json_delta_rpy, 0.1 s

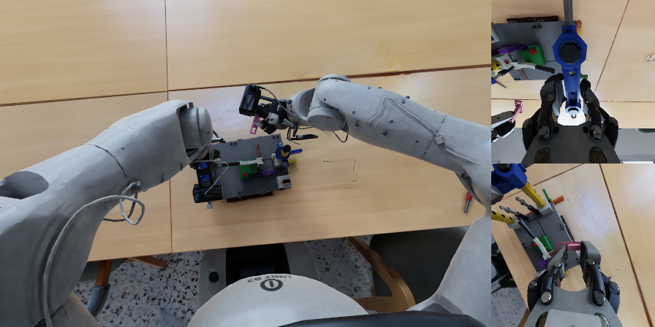R 508 -28 218, 22 58 -79, 93 -36 0, 23. L 394 135 210, -7 0 -100, -6 100 0, 28. Camera 238 32 909, 20 -2 -98, -9 -100 0

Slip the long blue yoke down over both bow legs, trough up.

{"right": {"grip": 0.00}, "left": {"position": {"x": -0.4, "y": -0.1, "z": -2.7}, "grip": 0.00}}
